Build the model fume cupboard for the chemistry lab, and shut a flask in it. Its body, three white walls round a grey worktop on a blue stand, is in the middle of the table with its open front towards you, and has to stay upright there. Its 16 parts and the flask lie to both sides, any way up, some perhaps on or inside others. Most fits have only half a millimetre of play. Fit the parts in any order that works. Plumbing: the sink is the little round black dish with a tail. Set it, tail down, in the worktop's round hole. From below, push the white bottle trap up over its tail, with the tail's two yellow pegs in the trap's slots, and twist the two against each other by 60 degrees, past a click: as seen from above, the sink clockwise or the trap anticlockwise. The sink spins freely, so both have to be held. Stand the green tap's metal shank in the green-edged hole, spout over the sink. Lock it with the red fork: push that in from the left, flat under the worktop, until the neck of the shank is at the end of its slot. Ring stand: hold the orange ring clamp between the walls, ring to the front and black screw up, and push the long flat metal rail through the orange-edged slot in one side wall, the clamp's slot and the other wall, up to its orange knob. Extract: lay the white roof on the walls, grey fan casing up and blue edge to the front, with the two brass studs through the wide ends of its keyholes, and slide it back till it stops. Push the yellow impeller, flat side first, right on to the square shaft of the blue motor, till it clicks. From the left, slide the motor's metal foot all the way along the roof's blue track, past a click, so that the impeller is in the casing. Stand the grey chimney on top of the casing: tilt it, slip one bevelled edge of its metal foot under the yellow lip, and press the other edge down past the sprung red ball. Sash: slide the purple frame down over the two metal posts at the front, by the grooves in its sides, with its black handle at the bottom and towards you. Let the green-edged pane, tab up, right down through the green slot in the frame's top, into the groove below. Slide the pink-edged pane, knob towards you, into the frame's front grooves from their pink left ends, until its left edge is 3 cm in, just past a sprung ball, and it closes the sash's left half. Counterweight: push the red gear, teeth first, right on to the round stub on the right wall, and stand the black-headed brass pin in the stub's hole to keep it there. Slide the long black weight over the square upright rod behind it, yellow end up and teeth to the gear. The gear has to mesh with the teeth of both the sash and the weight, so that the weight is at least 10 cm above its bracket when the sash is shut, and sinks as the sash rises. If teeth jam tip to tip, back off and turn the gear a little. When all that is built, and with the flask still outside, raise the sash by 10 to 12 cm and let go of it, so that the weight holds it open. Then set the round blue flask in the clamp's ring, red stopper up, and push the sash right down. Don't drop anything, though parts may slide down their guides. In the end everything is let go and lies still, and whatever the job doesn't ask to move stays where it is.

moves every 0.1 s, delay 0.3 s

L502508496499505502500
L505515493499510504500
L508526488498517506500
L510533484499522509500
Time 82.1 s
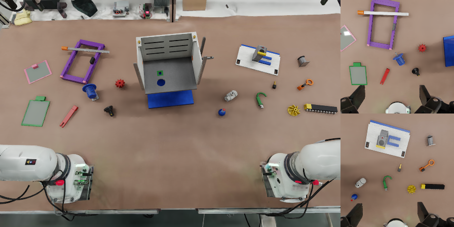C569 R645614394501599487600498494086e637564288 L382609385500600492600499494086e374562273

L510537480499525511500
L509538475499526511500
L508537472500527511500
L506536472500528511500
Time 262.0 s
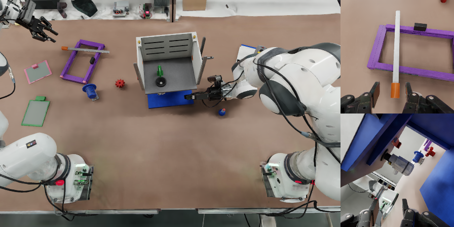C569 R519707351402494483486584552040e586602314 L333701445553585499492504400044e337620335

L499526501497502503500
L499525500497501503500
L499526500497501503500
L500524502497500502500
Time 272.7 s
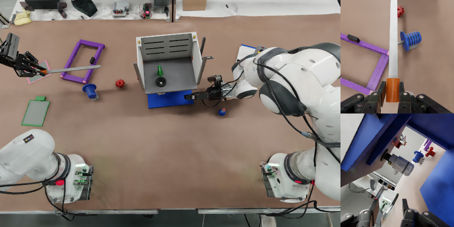C569 R519707351402494483486584552040e586602314 L341688377548587503512497401022e360566287

L503481499504502500490
L503481499504502500490
L502482501504502500490
L502483503504503500490
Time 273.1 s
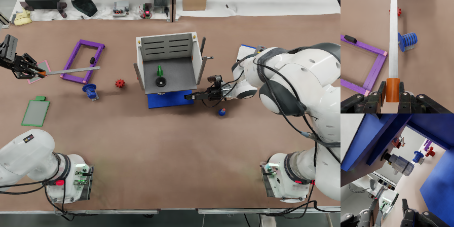C569 R519707351402494483486584552040e586602314 L342687374548587504513497401022e363564284

L501484506504503500490
L501485507503503500490
L501485508503503500490
L501485508503503500490
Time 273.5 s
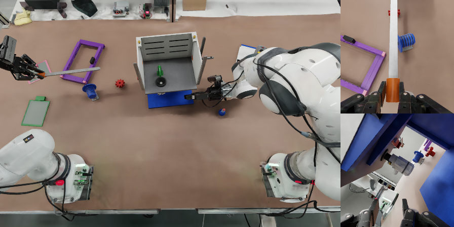C569 R519707351402494483486584552040e586602314 L342686372548588504514497401022e364564282

L500486509503503500490
L500489508503502500490
L499493507
L499498504
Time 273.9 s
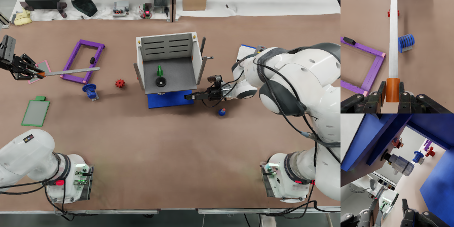C569 R519707351402494483486584552040e586602314 L343683372548588505512499401022e365564282

L499501502
L500503501
L500503501
L500503501
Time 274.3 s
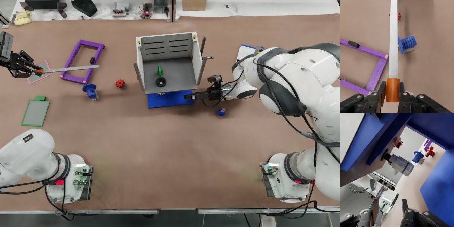C569 R519707351402494483486584552040e586602314 L343681374548588506511501401022e366563281

L500503501
L500503501
L500503501
L500503501
L500503501
L500502501
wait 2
L499500502
L499499502
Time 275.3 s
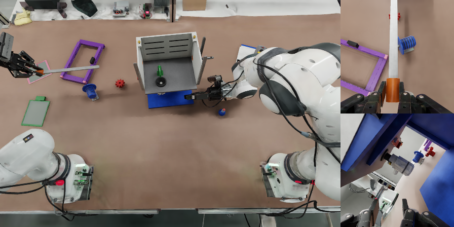C569 R519707351402494483486584552040e586602314 L343682374549587505511500401022e366564281

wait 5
L512501501
L525501503
L539501504
L548502503
L545502499498498502490
L545500496498497503490
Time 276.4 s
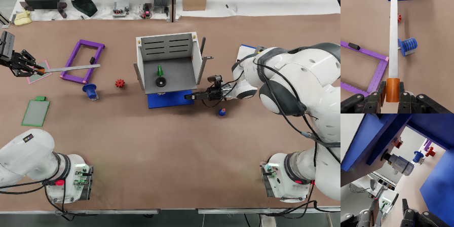C569 R519707351402494483486584552040e586602314 L346681375549587506510501401022e366564282

L545497494499497504490
L540496492499497504490
L543495491500497504490
L544495491500497504490
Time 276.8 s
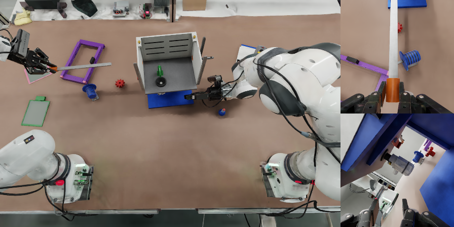C569 R519707351402494483486584552040e586602314 L359683379551586505509500400022e368563282

L539496491500497504490
L537497491499497504490
L533497491499496504490
L529497491499496504490
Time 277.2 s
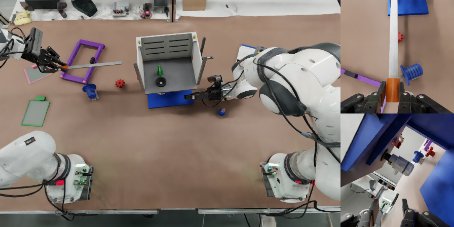C569 R519707351402494483486584552040e586602314 L374683381551586505509500400022e372563280

L521497490500497504490
L516497490500497503490
L513497490500497503490
L511497490500496503490
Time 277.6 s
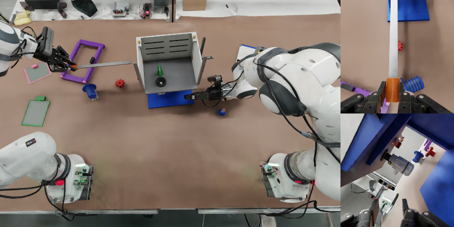C569 R519707351402494483486584552040e586602314 L384683381550586504509500400022e375563279

L509497490500497504490
L509497490500497504490
L509496489500497504490
L509496490500497503490
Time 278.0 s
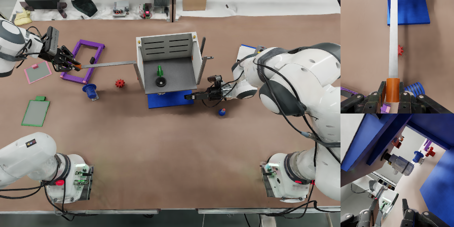C569 R519707351402494483486584552040e586602314 L387683382550586504509500400022e376563278

L509496489500497503490
L507497489500496503490
L504497489500496504490
L501497489500497504490
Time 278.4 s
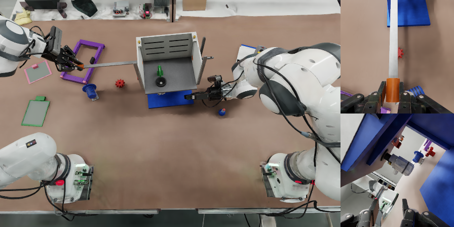C569 R519707351402494483486584552040e586602314 L390683382550586504508500400022e376563278

L500496489500497504490
L499496489500497504490
L499496489500497504490
L499496490500498503490
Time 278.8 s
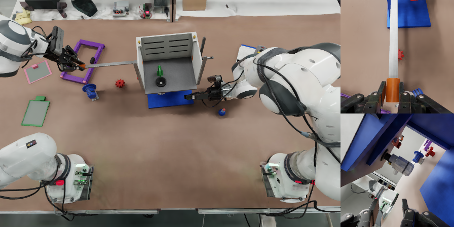C569 R519707351402494483486584552040e586602314 L392683382550586504509500400022e377563278

L499496492501498503490
L498496496
L498497499
hold
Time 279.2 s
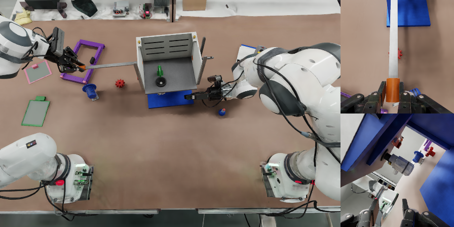C569 R519707351402494483486584552040e586602314 L392682379548588505511499401022e378562275

L500501503
L501502503
L501502503
L501502503
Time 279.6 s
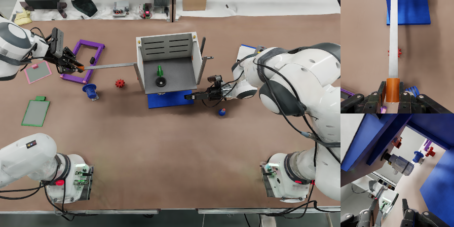C569 R519707351402494483486584552040e586602314 L391681378546588506512501401022e380562272

L501502502
L501503502
L501503502
L501502502
L501502503
L500501503
L500500503
L500498504
L500498503
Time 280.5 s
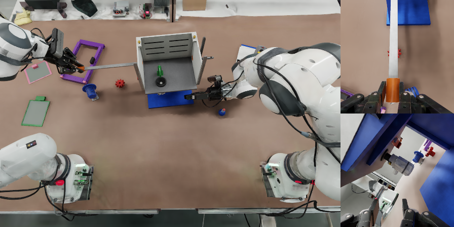C569 R519707351402494483486584552040e586602314 L391682378547588506512500401022e380562273

L500498502
hold
hold
hold
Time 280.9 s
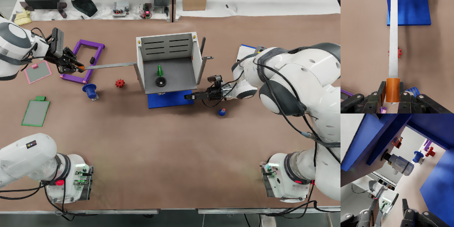C569 R519707351402494483486584552040e586602314 L391682379547588506512500401022e379562273

hold
L503502499
L505503499
L505503499
L503503499
L501502499
hold
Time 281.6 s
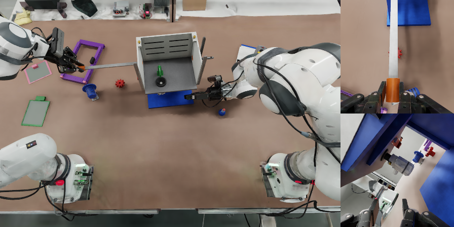C569 R519707351402494483486584552040e586602314 L392682379547588506511500401022e379562274

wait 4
L500501498
L501501498
L501501498
L500501498
hold
hold
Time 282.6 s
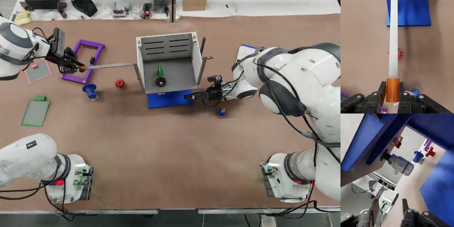C569 R519707351402494483486584552040e586602314 L393682379548588506512500401022e379562274

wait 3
L500498500501500499490
L500498501
L499498500
L499498500
L499499500
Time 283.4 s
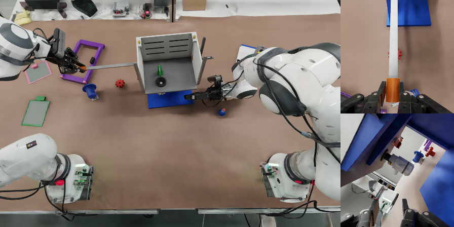C569 R519707351402494483486584552040e586602314 L393683379548588506512500401022e379562274

L499499500
L498499499
L498499499
L498499499
L499499499
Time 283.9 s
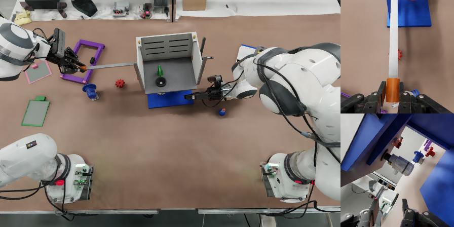C569 R519707351402494483486584552040e586602314 L393683379548587506512501401022e379562274

hold
hold
hold
hold
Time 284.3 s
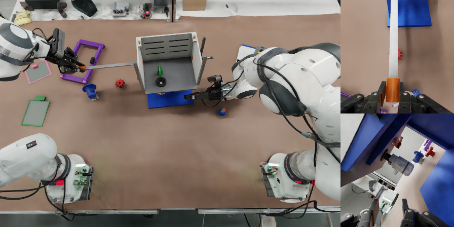C569 R519707351402494483486584552040e586602314 L393682379548587507512501401022e379562274

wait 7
L500498499
L501497499
L501497499
L501498499
hold
hold
hold
hold
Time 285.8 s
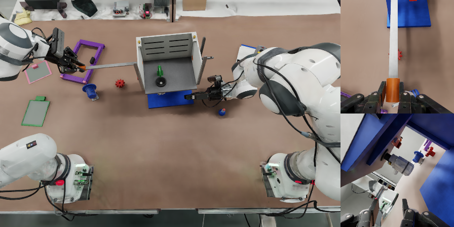C569 R519707351402494483486584552040e586602314 L393682379548587507512501401022e380562273

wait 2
L501500501
L502500501
L504500501
L505500501
L506500501
L507500501
L507500501
L508500502
L509501502
L510501502
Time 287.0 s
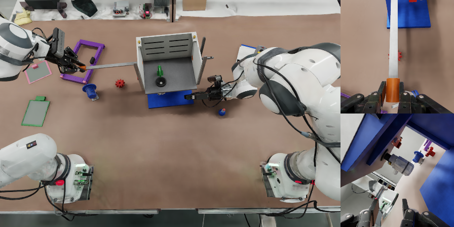C569 R519707351402494483486584552040e586602314 L394681379549587507511501401022e380562273

L510501502
L510501502
L510501502
L510501502
L509501502
L505501501
hold
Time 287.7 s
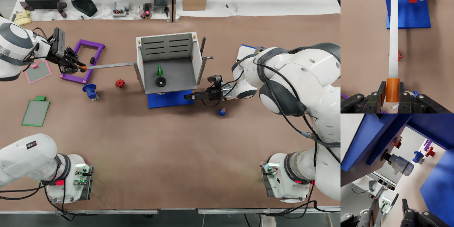C569 R519707351402494483486584552040e586602314 L394681379548587507512501401022e380562273

L496501501
L495501501
L495501501
L495501501
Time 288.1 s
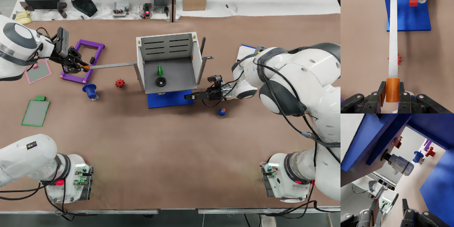C569 R519707351402494483486584552040e586602314 L397681379548587507512501401022e380562273

L495501501
L495501501
L496501500
L496501500
L497501500
L497502500
L498502500
L498502500
L498502500
L499502500
